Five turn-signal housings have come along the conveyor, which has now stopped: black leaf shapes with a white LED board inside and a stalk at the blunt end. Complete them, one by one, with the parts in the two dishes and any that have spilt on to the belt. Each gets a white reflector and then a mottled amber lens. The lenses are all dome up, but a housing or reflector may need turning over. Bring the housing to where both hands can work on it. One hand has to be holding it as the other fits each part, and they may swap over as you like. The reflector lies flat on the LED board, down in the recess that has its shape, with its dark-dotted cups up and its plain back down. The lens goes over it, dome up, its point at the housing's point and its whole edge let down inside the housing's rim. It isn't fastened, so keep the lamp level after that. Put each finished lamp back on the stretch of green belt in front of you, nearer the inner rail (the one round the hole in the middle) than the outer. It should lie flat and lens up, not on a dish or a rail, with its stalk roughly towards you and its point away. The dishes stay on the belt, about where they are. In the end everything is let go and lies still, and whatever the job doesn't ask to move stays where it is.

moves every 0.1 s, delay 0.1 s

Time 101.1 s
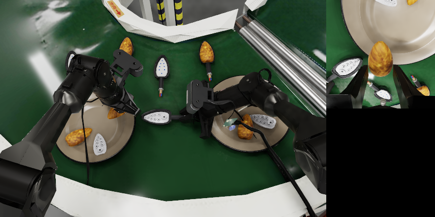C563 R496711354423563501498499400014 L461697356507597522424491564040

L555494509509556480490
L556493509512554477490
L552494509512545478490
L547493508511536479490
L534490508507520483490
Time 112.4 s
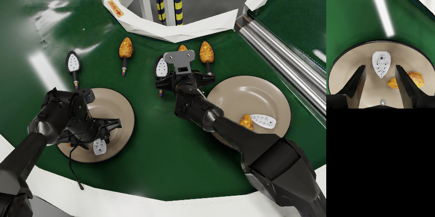C563 R500710389493562578400500491029 L442706335496600505404498471047

R503509499
R502508499
R502506499
R502494499
R502482499
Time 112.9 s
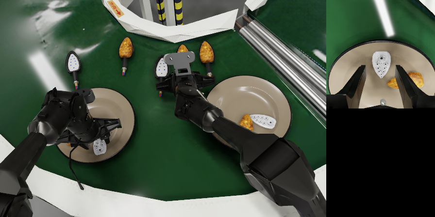C563 R500712389494563577400501492029 L442706335496600505404498471047

R492473494503502501500
R482465490506503502500
R466468482510505504500
R453474475514506504500
R457486477513506504500
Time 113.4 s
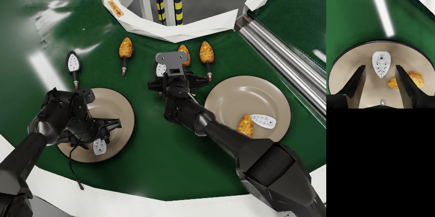C563 R493704385496559581400500495029 L442706335496600505404498471047

R468498482511506502500
R486500492507505500500
R502497502505505499500
R508492506504504499500
R508490507504503499500
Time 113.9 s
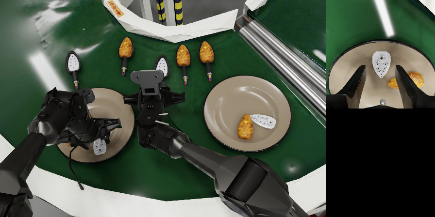C563 R479706378497552586400497498029 L442706335496600505404498471047

R507490506503503499500
R507491506503502499500
R507493505503502499500
R505496504
R504498502
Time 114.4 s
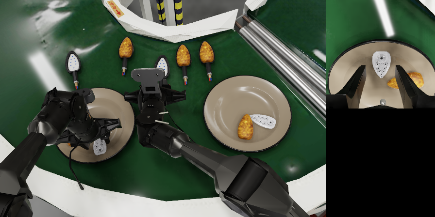C563 R480704379498549587400498499029 L442706335496600505404498471047

R502499500
hold
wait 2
R500510500499500499500 L500511500
R501519500 L500522501
R501527500499500498500 L500520501
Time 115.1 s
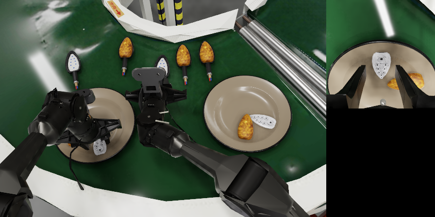C563 R481704380499549587400498500029 L442708335496600505404498471047

R500533500 L500511502
R499526500 L500502502
R498516500
R498508500
R498505500
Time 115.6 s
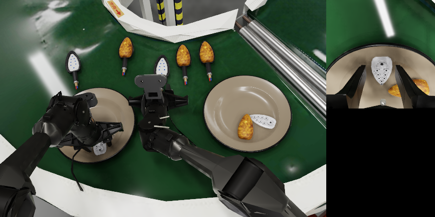C563 R482711380501549587400500501029 L442712335496600505404498471047

R498505500
R498505500
R499504500
R499502500
hold
hold
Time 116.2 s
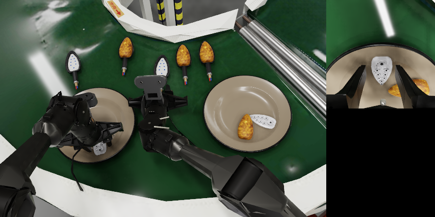C563 R482713379500549587400500500029 L442712335496600505404498471047

hold
hold
hold
L500502499499500500491
L500503499499500500491
L500502499499500500495
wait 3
R500500500500500499470 L500501499500501500486
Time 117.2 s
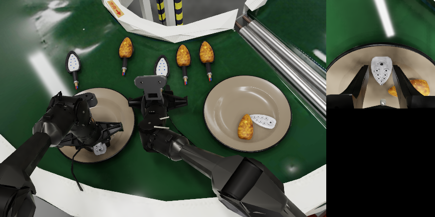C563 R482713379500549587400500500029 L442712335496600505404498471039

R500500500500500499470 L500501499500501500486
R500500500500500500484 L500500499500500500492
R501500500500500500487 L500500499500500500493
R501500500500500500487 L500500499500501500493
R501500500500500500487
R500490497 L494491497501498500490
R499480494 L487481495502496500490
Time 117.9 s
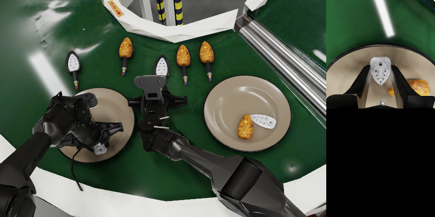C563 R481713380500549587400500500014 L442712335496600505404498470032

R494475473 L468469501506490500490
R490472453 L454458509511485501490
R484480436 L465456535513490502490
R480488428 L482456559515497503490
R484498440 L507463574514506503490
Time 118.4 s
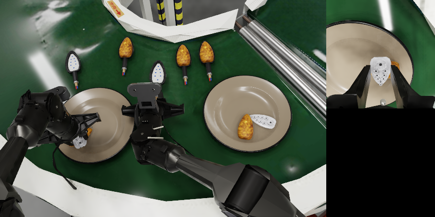C563 R478705366500550587400500500014 L429702340494599513409500457032

R491505455500502500490 L523472578512510503490
R499504477 L539478575511514503490
R505502492501503499490 L548480571511515503490
R507500498501503499490 L558481562511517502490
R507500499501502499490 L565481555511517502490
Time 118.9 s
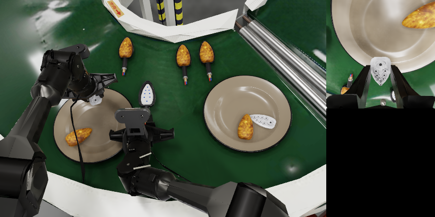C563 R472706352498550586400499499014 L442697368494597525404502470032

R506499499 L571482530509519502490
R506499499 L575482508507520502490
R504499500 L561481488504517501490
R503498500 L546480479503513501490
R501499499 L524478486504508500490
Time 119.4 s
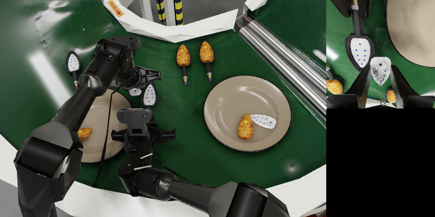C563 R474706352500550587400500500014 L469700372498597526400499495032

L511477495506504499490
L504474502507502499490
L502474505507501498490
L503474505507501498490
L503474505507501498490
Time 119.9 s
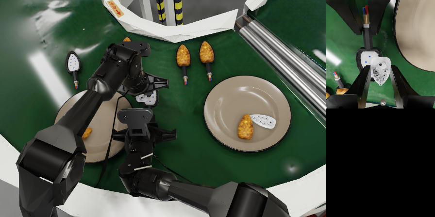C563 R474706352500550587400500501014 L472701368498597524400498499032

L503478505507501498490
L503485504505501499490
L503492504503501499490
L502497504
L501499503
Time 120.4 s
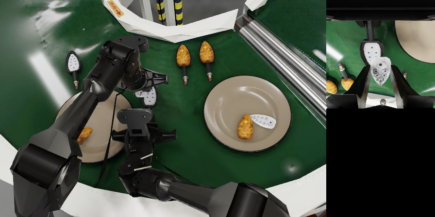C563 R474706352500550587400500500014 L473695369500596529400500500032

L501500502
hold
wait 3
L505508499499499501490
L510515497
L512522496497499502490
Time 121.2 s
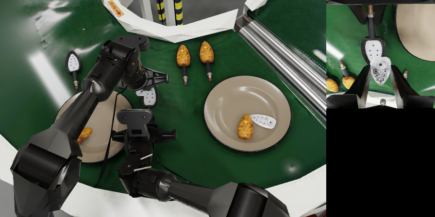C563 R474706352500550587400500500014 L474695370500595530400500501032

L511529495495498502490
L505525495495498502490
L501517496497498502490
L498510496498498502490
L498507496
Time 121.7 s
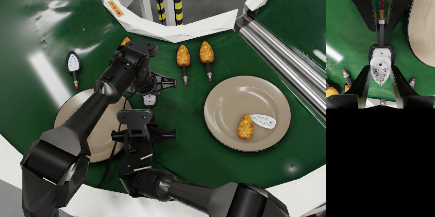C563 R474706352500550587400500500014 L477701369499596528400499500032

L498507496
L498507496
L498506496
L498505497
L499503498
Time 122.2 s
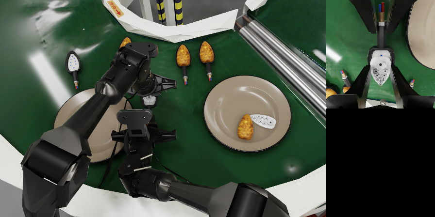C563 R474706352500550587400500500014 L477702368498596528400498499032

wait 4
L499501499
L499502499
L499503499
L499503500499500500490
hold
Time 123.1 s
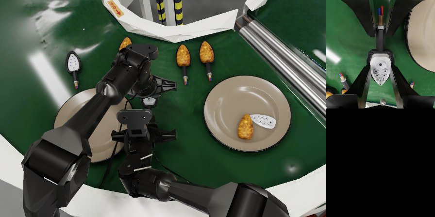C563 R474706352500550587400500500014 L477703368497596527400497499032

hold
L500499501500500500515
L500498501500500500515
L500498501500500500510
L500498501
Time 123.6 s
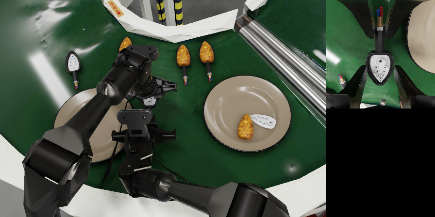C563 R474706351500550587400500500014 L477704368497597526400497499045

L500498501
hold
L499489503501500499500
L497480506
L482476524505500499500
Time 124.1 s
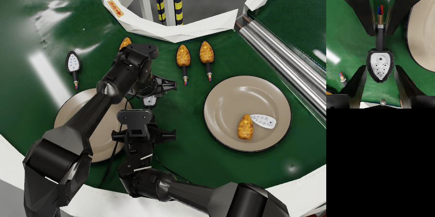C563 R474706351500550587400500500014 L477702368497596526400497498045

L467478539507500499500
L444487528504512504500
L429494509500524508500
L429501479495535510509
L434503460492540510509
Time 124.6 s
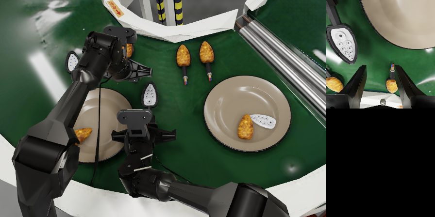C563 R474706351500550587400500500014 L458697377497596529401493513047

L442506448492540508505
L449510442492540505500
L455515439491536502500
L459519437491534499500
L469522448492526497500
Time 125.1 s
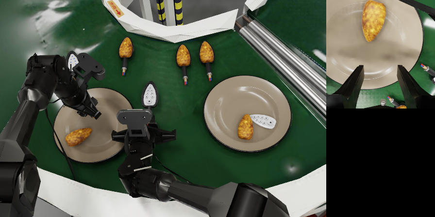C563 R474706351500550587400500500014 L430700351501599514427491568054

L478523457493519496500
L491517476495510496500
L501511488497504496500
L505507495498501496500
L506506496498499496500
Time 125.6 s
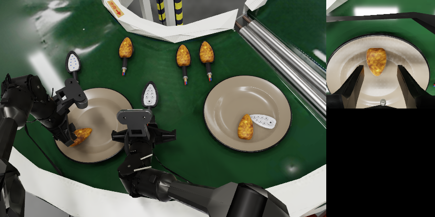C563 R474706351500550587400500500014 L422704341504600509440495580054

L506507495498499497500
L507507495498499497500
L505506496498499497500
L503503498
L502502499
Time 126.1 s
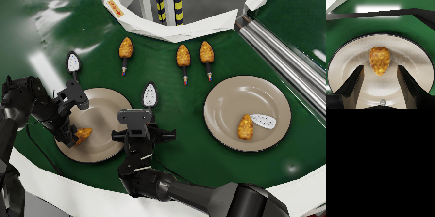C563 R474706351500550587400500500014 L424704341507599508439498579054

L501502499
L500502499
L500502499
L500502499
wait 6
L500507500
L500513501
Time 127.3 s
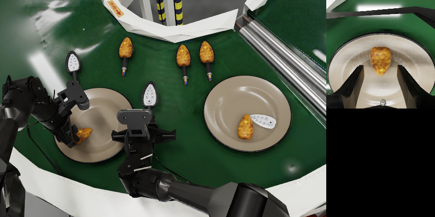C563 R474706351500550587400500500014 L424705340507599507439498579054

L499518501
L499519502
L499512502
L500505502
hold
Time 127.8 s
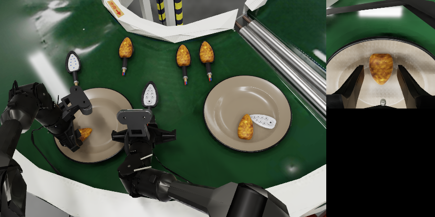C563 R474706351500550587400500500014 L424711340507600507439499579054

hold
hold
L500499500500500500473
L500499500500500500473
L500499500500500500485
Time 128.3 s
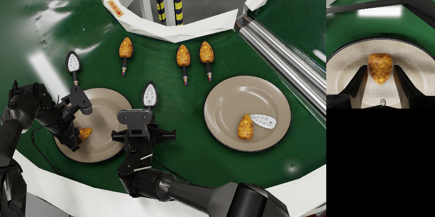C563 R474706351500550587400500500014 L424712340507599507439499579040

L500499501501500500488
L500499501501500500488
L500500500500500500488
R500499491 L494490503502496501490
R499499481501501501490 L488479508503492501490
R500500484 L501469528507479502490
R500501488 L517462546511467502490
R502502495 L541464553512460499490
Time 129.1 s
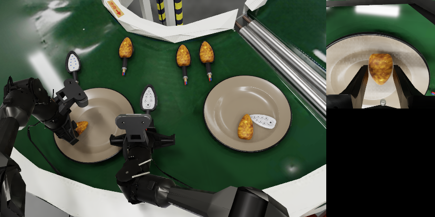C563 R473705348500549587400499500014 L423707346505599513429495570040

R505502500 L558470553511460497490
R505502501 L569477546510461494490
R505502501 L573479541510463492490
R505502501 L576481531510466491490
R503501501 L578482523510469490490
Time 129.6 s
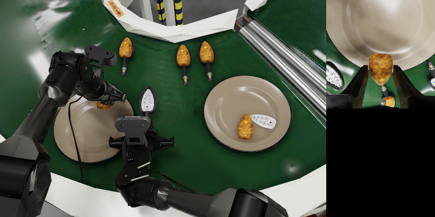C563 R473705347500549587400499500014 L454698365500597525402495519040

R502500501 L565486506507479493490
L550490494505489496490
L526490494504495499490
L510489500504498501490
L500489504504499501490
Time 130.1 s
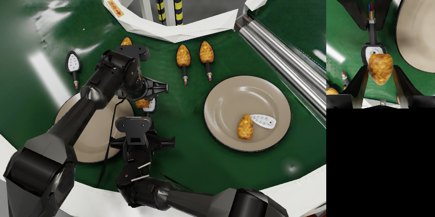C563 R473705347501549587400499501014 L473698363501596527400501501040

L497489505505500502490
L498489506505500501490
L498489506505500501490
L499489505505500501490
L500490505504500500490
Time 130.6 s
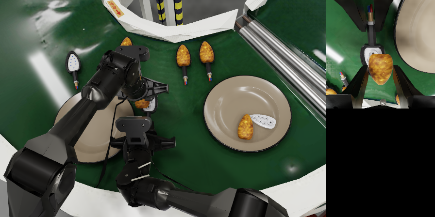C563 R474705347501549587400499501014 L473698363500596527400500500040

L501492504503500500490
L502495503
L502496503
L501497502
hold
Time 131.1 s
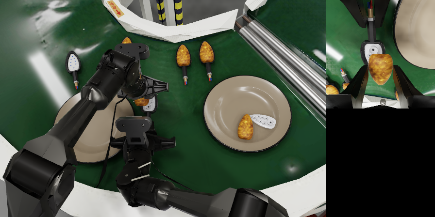C563 R474705347501549587400499501014 L473696364499596529400499500040

hold
hold
L505506499
L509512498499500500490
L511518497498500500490
L510526495496501501490
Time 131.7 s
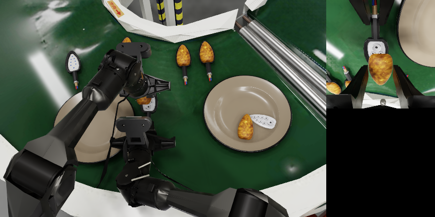C563 R474705347501549587400499501014 L475695365500595531400500500040

L505524495495500501490
L501519496496500502490
L499513496497500501490
L499510496497500501490
L499510496497500501490
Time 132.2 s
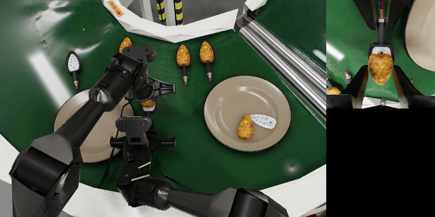C563 R474705347501549587400499501014 L477699364500595530400500501040

L499510496497500501490
L499509496497500501490
L499507497
L499504498
L500501498
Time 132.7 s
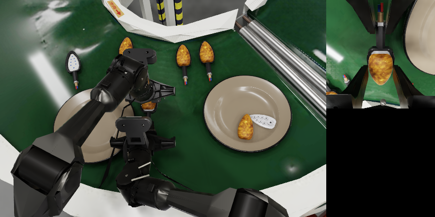C563 R474705347501549587400499501014 L477702364499596528400499501040

hold
hold
L500501498
L500501497
L500501497
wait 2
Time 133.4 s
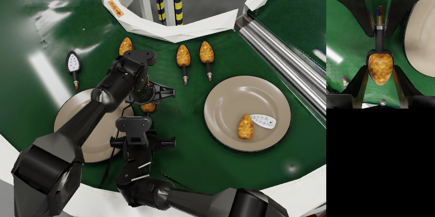C563 R474705347501549587400499501014 L476703363499596527400499501040

L501498500
L501497501
L500497501
L500498501
L500498501
L500498501
L500498501
L500498501
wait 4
L500501500
L500502500
L500503500
L500504500
L500503500
L500502500
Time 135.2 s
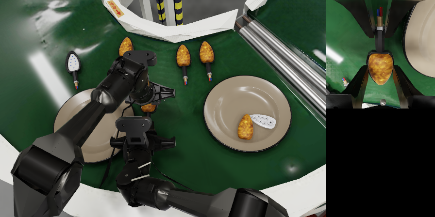C563 R474705347501549587400499501014 L476703363499596527400499501040

L500502500
L500502500
L500502500
L500502499
hold
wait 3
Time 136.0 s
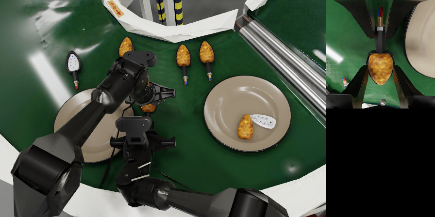C563 R474705347501549587400499501014 L476703363499596528400499501040

L500500500499500500515
L500500500499500500515
L500500500499501500510
L499500500
hold
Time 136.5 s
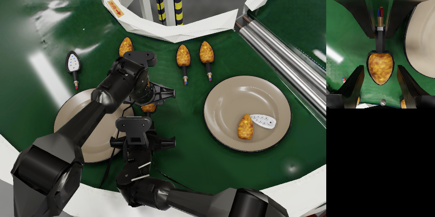C563 R474705347501549587400499501014 L477703363500596527400499500053

hold
L499489500
L498479501501500500500
L479476500502495500500
L461476499503491499500
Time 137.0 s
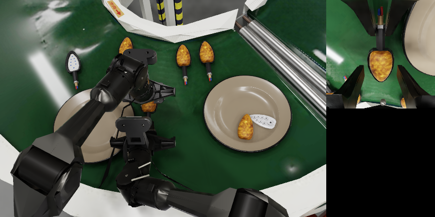C563 R474705347501549587400499501014 L476699363499596527400499501053

L441482499503486499500
L428491498502483500500
L426500498500482501500
L428505499500482501500
R503500515 L443510500499485500500
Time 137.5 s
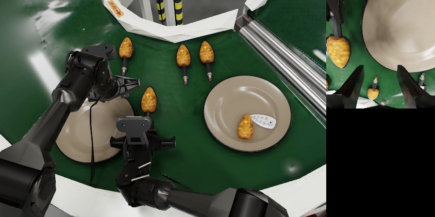C563 R474705347501549587400499501014 L452694363494596527402500481053

R505500531500499500490 L457514500499488501500
R508499554500497500490 L476511501499494501500
R509501570500495500490 L490508501
R509505576500492500490 L496506501
R507507577500490500490 L497506501
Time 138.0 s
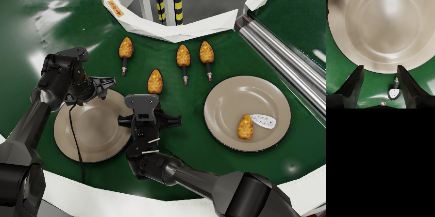C563 R479705365500549587400499501014 L438696364491596525405499469053

R502511562501490500490 L498506501
R498513546501490501490 L498506501
R492509523500492503490 L498505501
R487503508499494503490 L498504500
R484496500500495504490 L499503500
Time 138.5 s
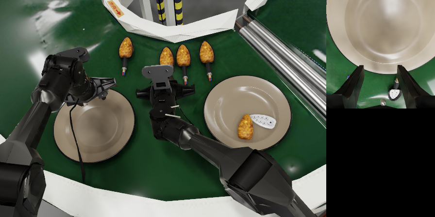C563 R486711387496549587400502495014 L438697364490596525405499469053

R484493498500495504490
R485494497500496505490
R484494496500496505490
R487495497500497504490
R492497498499498503490
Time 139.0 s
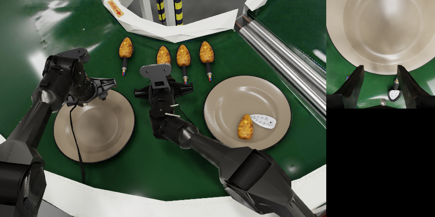C563 R483710387493548587400501491014 L438698364490596525405498469053

R496498498
R498500499
hold
hold
hold
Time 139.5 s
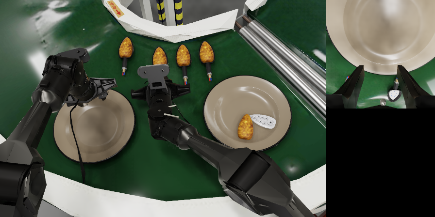C563 R482710386491549587400498490014 L438698364490596525405498469053

R501503501
R501508501
R501508501
R502507502
R502508501501500499517
R503507501501500499517
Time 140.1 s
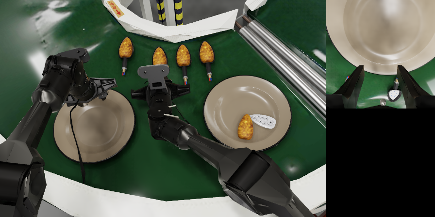C563 R482710386491549587400498491015 L438698364490596525405498469053

R503506501501500499513
R503508500
R503507500
R503506500
R503505500
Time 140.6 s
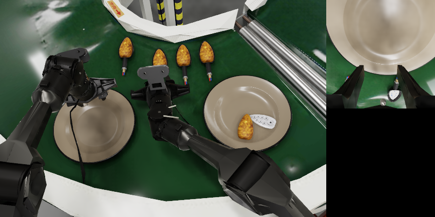C563 R481711387490548587401498489029 L438698364490596525405498469053

R502492500
R502479500
R519471496496500492500 L515499498500503500500
R537463494493500485500 L529499496500505500500
R561469490487498476500 L552499492500510501500
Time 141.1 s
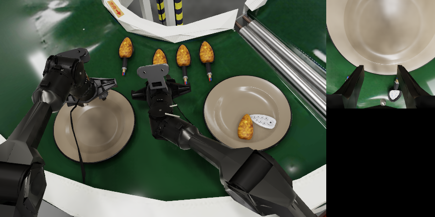C563 R485705385492552585401505488029 L441698364490596525405498470053

R577481487482497470500 L569498489500514502500
R585495483477494468517 L578498486500516502500
R584503481474491469517 L579498486500515502500
R582508480471488474509 L578497487501514502500
R579510479470486479500 L578496487502513502500
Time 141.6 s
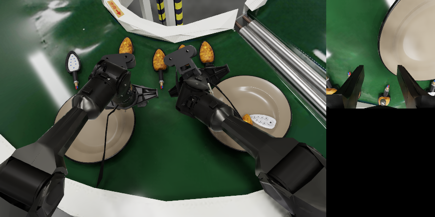C563 R519697378513574566412539473046 L471698358494596528401496491053

R578513478469484485500 L578495487503512502500
R576515478468483489500 L578495487504512501500
R574517478469482496500 L577495487505511500500
R572519478469481501500 L576494487506510499500
R569522478472480507500 L576494488507508498500
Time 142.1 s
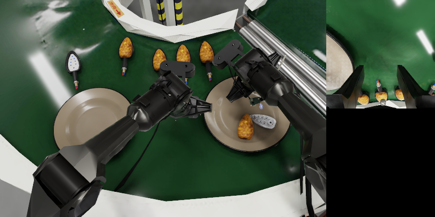C563 R554698370514594532426532440046 L504700351499594533400496508053

R566524478474480512500 L577494488508507497500
R549525482479484514500 L575494488508506495500
R534526485484487515500 L574493488508505494500
R511521491490492513500 L560494491507503495500
R494517496494495511500 L547494493507502496500
